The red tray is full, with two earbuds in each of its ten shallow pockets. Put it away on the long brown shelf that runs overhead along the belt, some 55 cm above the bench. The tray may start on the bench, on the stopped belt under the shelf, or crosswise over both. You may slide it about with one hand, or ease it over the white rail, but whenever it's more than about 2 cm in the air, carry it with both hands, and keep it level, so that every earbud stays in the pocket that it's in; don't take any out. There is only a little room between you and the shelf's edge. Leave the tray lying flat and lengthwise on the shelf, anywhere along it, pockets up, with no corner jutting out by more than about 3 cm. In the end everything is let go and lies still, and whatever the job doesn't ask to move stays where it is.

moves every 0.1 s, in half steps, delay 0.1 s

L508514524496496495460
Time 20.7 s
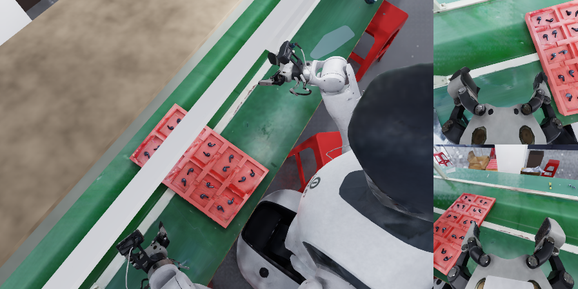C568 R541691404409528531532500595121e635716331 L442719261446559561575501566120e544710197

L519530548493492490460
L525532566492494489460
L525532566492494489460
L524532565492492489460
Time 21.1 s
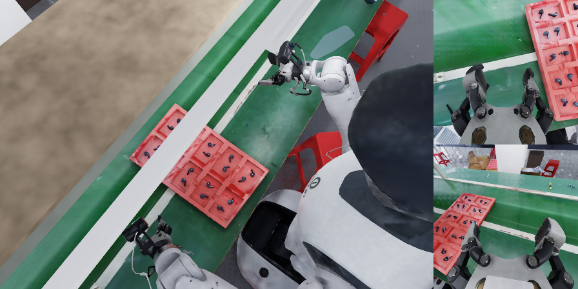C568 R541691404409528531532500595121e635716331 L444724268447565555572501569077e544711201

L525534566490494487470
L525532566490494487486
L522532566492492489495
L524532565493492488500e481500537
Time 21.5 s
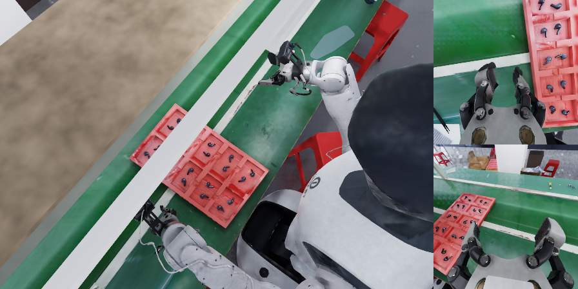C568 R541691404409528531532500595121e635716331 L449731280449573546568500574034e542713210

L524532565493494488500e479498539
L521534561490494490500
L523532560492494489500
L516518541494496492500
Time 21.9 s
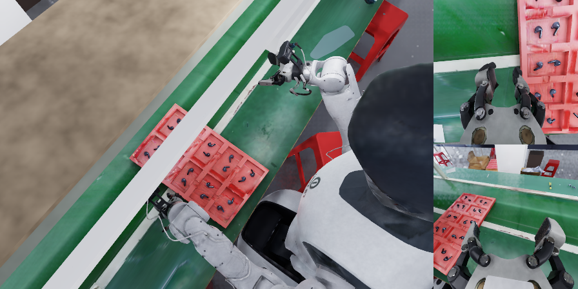C568 R541691404409528531532500595121e635716331 L454739294454580537562500578033e539712220

L510514530495496494500
L510516530495496494500
L513516530496498495500
L508512524498498497500
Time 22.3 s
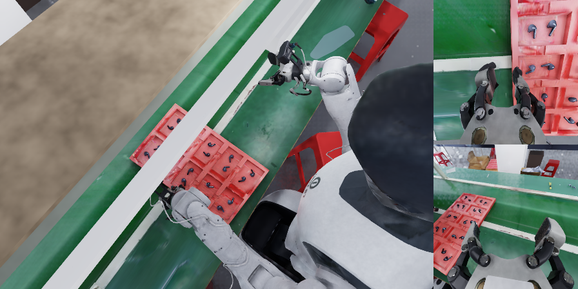C568 R541691404409528531532500595121e635716331 L456742300456584533560500580033e537712226

L506510518498496497500
L505508516498498497500
L505506514498498497500
L504506512
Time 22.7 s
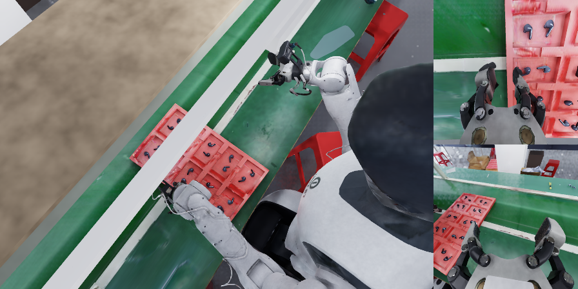C568 R541691404409528531532500595121e635716331 L458745304458585531559500581033e537711230

L505506514498498497500
L504508512
L502504509
hold
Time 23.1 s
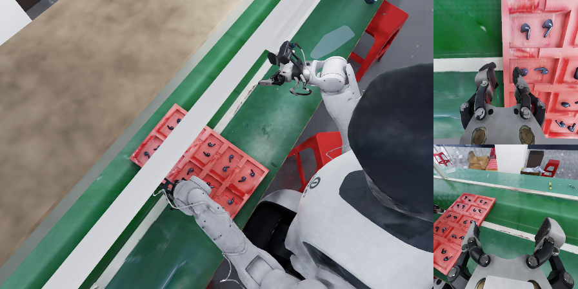C568 R541691404409528531532500595121e635716331 L458746306459587529558500582033e536710232

hold
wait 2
L500516500
L500528500
L503534498
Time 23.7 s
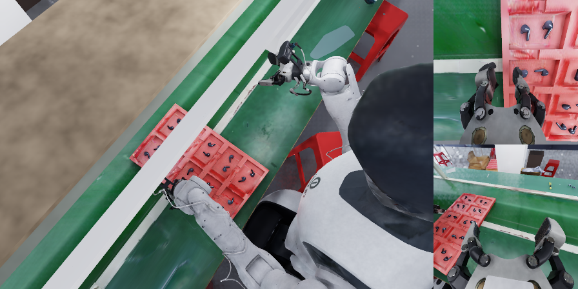C568 R541691404409528531532500595121e635716331 L458747307458586529558500582033e536710232

L504528499
L504524499
L504520499
L503518498
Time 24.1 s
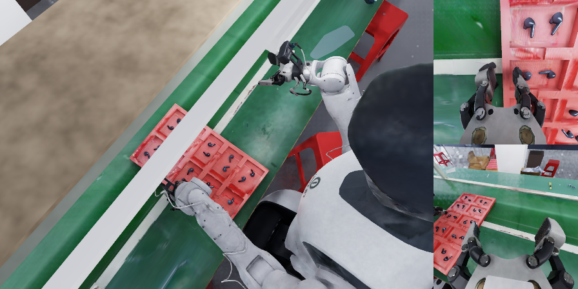C568 R541691404409528531532500595121e635716331 L458753307458586529558500582033e537711232

L502516499
L502510499
L503510500
L503512500
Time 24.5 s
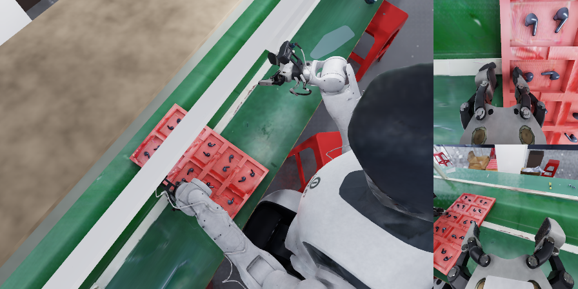C568 R541691404409528531532500595121e635716331 L458755307459586529558500582033e538711232

L503512498499500498467
L503512498499500498467
L500512490497498500479
L501512492499498498481
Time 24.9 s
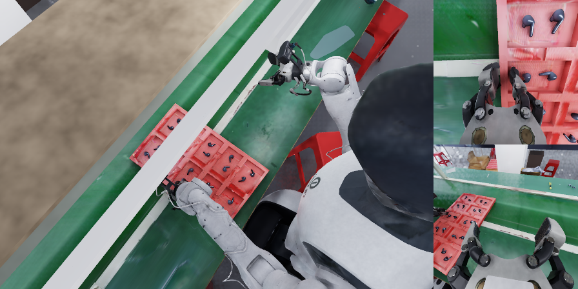C568 R541691404409528531532500595121e635716331 L459755308459586530558499581020e538711232

L501510492498500497481
L501510492496500498482
L501510492
L501510492
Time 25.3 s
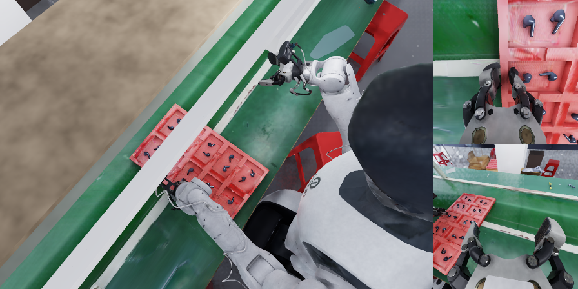C568 R541691404409528531532500595121e635716331 L458755308459586530558499582018e538711232

L502510493
L502510493
L502510493
L502510493
L502510493
L502510493
L502510493
L502510493
L502510493
L502510493
L502510493
R508504491506496501460 L502498493
R518508484512492503460 L502486493
R526512481514490502460 L505488496499512498490
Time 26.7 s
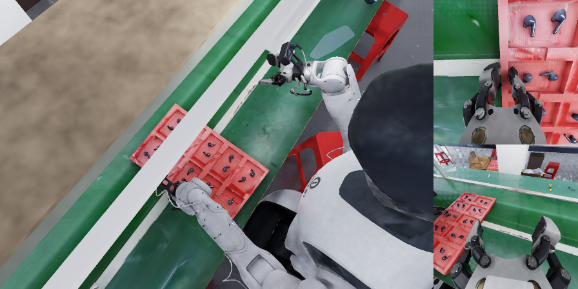C568 R542691403408526530530497595099e637716329 L459755307459587529558500582016e537711232

R526514481514492502467 L504490505501522502490
R526512481515492504479 L506494505501528502490
R524514479514492502491 L510496507500534500490
R526514481514492502500e550484480 L512498509500536500490
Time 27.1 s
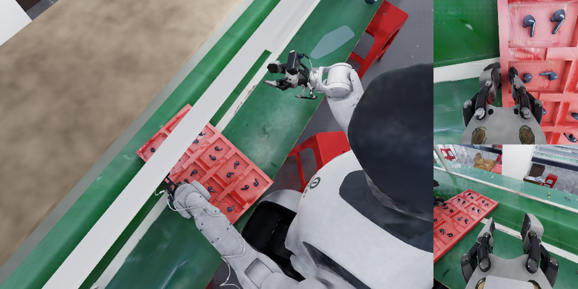C568 R546693399406520526523487596058e642716323 L461753308465587535571500571016e535711229

R526514481514490502500e559480485 L514498512501536502490
R527522479514490499500 L518498514501536502490
R526520481513492500500 L519498516500536500490
R526518481512492503500e545478483 L523498517498536501490
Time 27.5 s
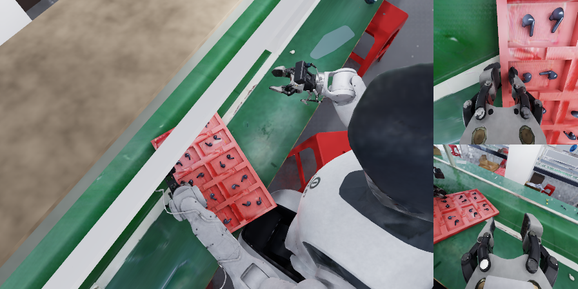C568 R551695395403516521517476596057e650713319 L465753311476586544587500549016e532710225

R526516481514490502500e556472491 L526498518498536501490
R527526479513490498500 L532498519500536500490
R526522481513492500500 L532498519500536500490e469488489
R524518482512492503500e543474490 L536500521500538500490e466488488
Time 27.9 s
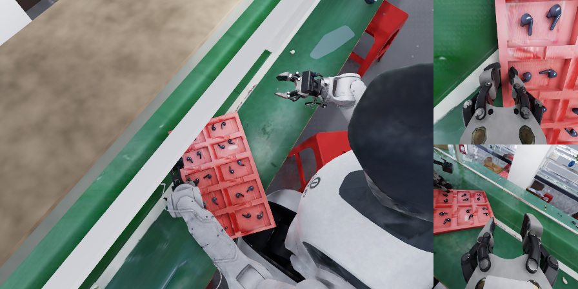C568 R555697391402512516511467594057e657710315 L470753314486586548596500528016e529709225

R524518482512490503500e558464501 L536500521498538501490
R526528478514488499500 L539498521498534501490
R526524481513490500500 L540498520500532500490
R526520481511492502500e553456507 L540498517500532500490
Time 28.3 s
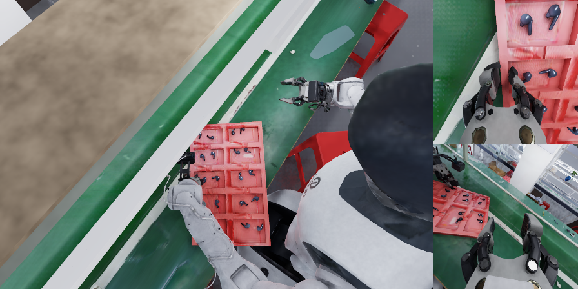C568 R560700386401508509505456590057e665704314 L479753319501587550600500499016e523707224

R526520481514492502500e565446516 L541500514500532500490e466484491
R525530473513488498500 L542500516500530500490e459480489
R525528476512490499500 L540500513500530503490
R524524479514490502500e535460513 L542500513500530503490
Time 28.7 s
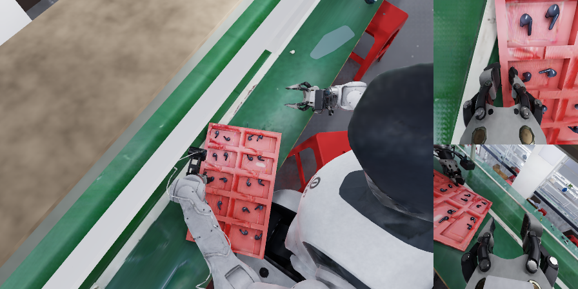C568 R565703382400505503500447585057e674696315 L488753323512586549597500476016e517704223

R524524479514490502500e535460516 L545500513500528500490e470480500
R525528476513490500500 L548498514500528500490e463476501
R524524479513490500500 L543498510498528501490
R524524479513490500500 L539502508500522500490
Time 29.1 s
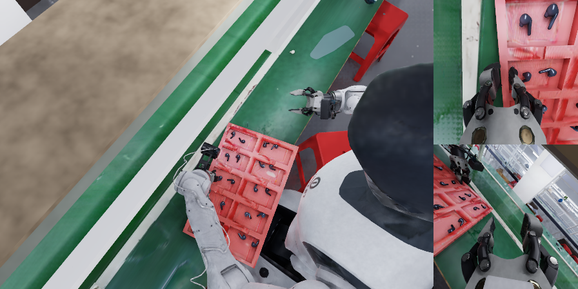C568 R570707378400502496496437578057e679690317 L498753325522586545590500457016e513701224

R526524481514490502500 L532506509500518500490
R524524479514490502500 L521508504500512500490e470478497
R523524480514490502500 L511508502500506500490e465474494
R524524479514490502500 L499508496
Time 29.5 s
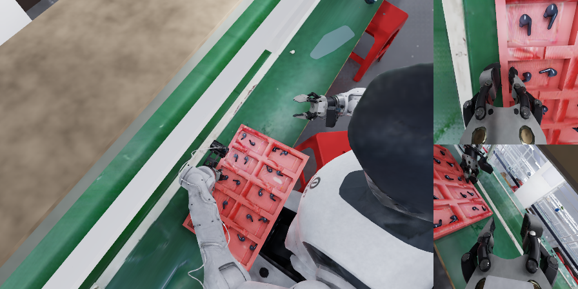C568 R574710374400501490492430571057e681688318 L504754327527586543585499448016e510699225

R526526481513492500500 L498508497
R526526481513492500500 L498506497498500501517
R524524479514490502500 L498504497498500501517e478482494
R524526479514490502500 L498476497498500501514e468474491
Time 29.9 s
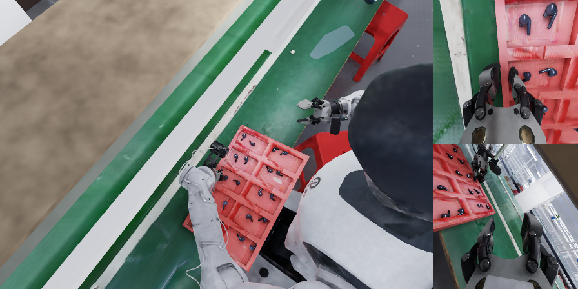C568 R579715369402501483489421561057e682686318 L504755327527586543585500447023e507697224

R523526480514490502500 L494452495
R523526480512490503500 L498450484516502511500
R524526479512490503500 L500462467530502517500
R524526479514490502500e510484517 L507474450532500519500
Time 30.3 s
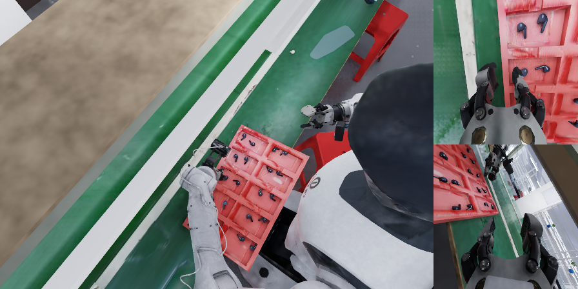C568 R583719366403501476487416552057e683686319 L503747327524585547585505447031e504694221

R523524480514490502500e511480522 L511472449532500519500e511490386
R526528478513490500500 L513472450533502517500e514480389
R526530478513490500500 L510474450532502519500
R516518488507494500500 L510488467517500510500
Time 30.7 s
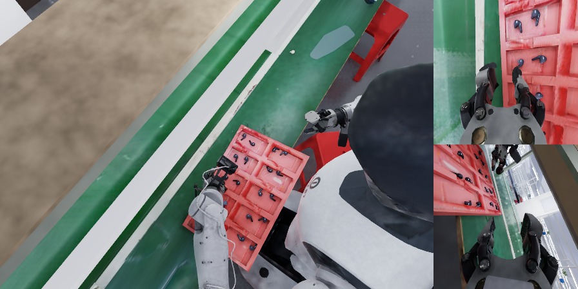C568 R589725361405502469485410540057e684683322 L504740317511572569581533452031e507692196

R511514492506496501500e510480523 L508488471513500508500
R513514488510494503500e512474529 L502480473521500511500
R518522484507494500500 L505486466518502511500
R511512492 L506496478508502504500
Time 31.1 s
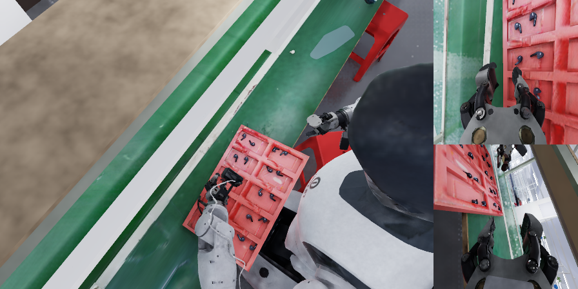C568 R591727358406503465485407534057e685680325 L505737311506562578578546458031e510689184

R508510494504496499500e506484521 L502494483508500504500
R510510493506496501500e508478527 L501490484510500507500
R510512493 L504494482508500507500
R508512491502498499500 L502494486508500504500
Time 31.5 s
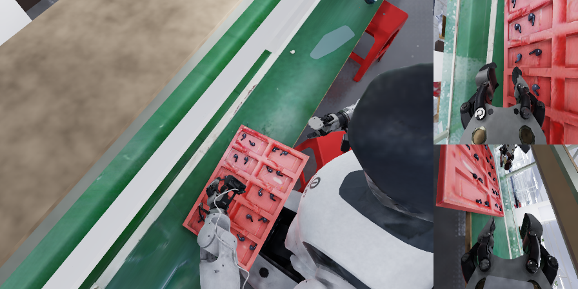C568 R593729357407503463485406530057e686678328 L505735308504556583576553461031e512685178

R508508494504498499500 L502494486508500504500
R508508494504496499500e504482525 L501494484506500505500
R508508494503496500500e506478531 L502494486508500504500
R506508495 L501496492
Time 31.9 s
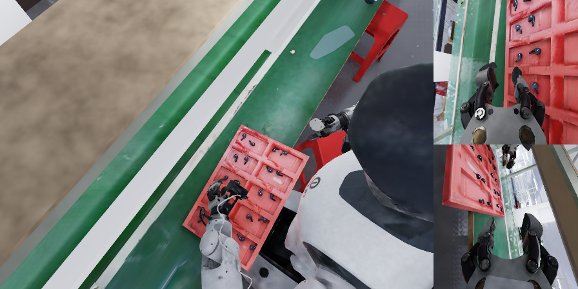C568 R594730356408504461485405527057e686676330 L505733306502551586574557464031e513683175

R503506498 L501502494
hold
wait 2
Le523518497
Le546538498
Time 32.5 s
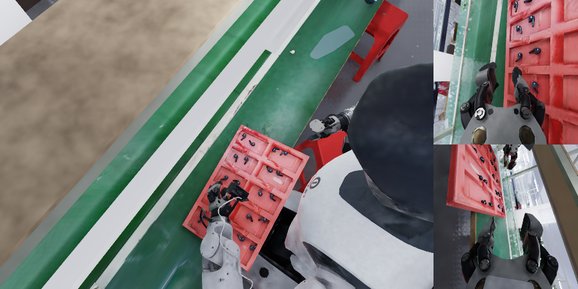C568 R594731355408504461484405527057e686675332 L505733305501550587573559465031e514683174

Le557548502
Le562548506
Le569550508
L495502494e575552513
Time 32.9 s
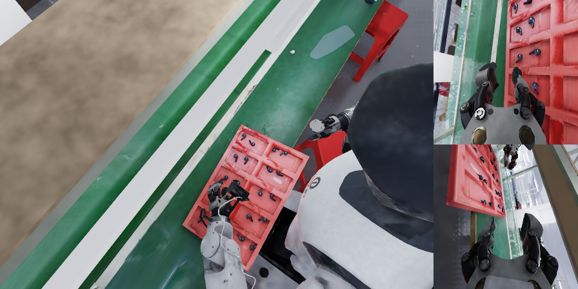C568 R594731355408504461484405527057e686675332 L506733306502549587573559465031e523690174

L494504492e582552518
L494506492e585552523
L493508490e585550529
L493508490e585546533
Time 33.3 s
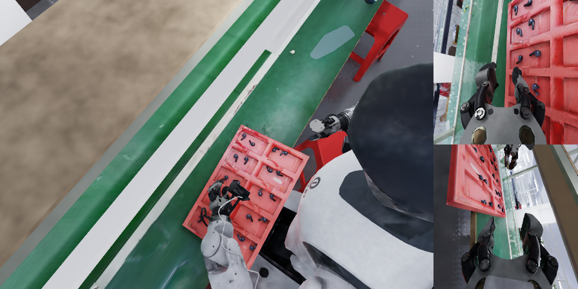C568 R594731355408504461484405527057e686675332 L506732306502549587573559465031e532697177

L493508490e578540534
L496508491
L496508491
L497508492
